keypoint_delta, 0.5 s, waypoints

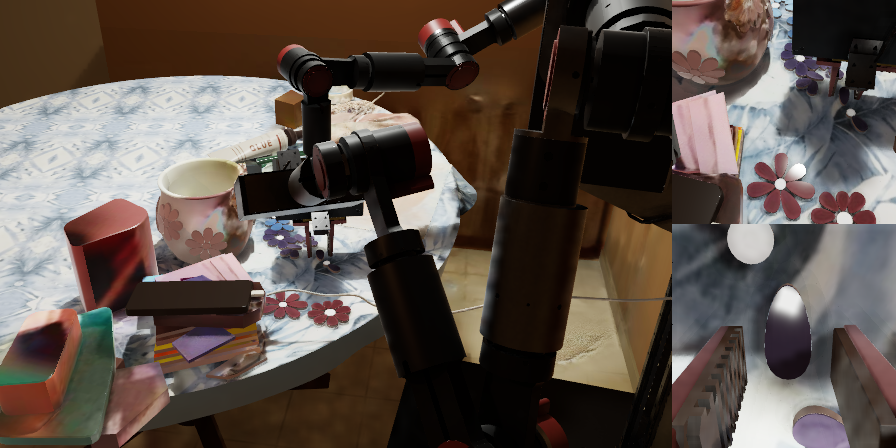R -31 654 975, 0 100 0, -100 0 -10, 27. L -67 459 793, -20 57 80, 97 0 25, 70. Camera 666, 0 53 85, 100 1 0

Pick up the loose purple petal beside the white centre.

R500495501492499497505499498 L500500500
